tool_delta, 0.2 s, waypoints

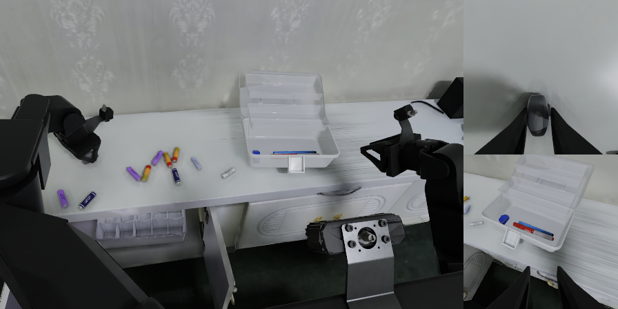R 381 505 516, -43 57 70, 85 0 53, 29. L -296 679 575, 11 98 14, 78 0 -63, 25. Base. Camera 1022, 9 73 67, 99 -12 0

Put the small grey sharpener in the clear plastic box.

R500500500500500500501 L500500500500500500475 B500500500
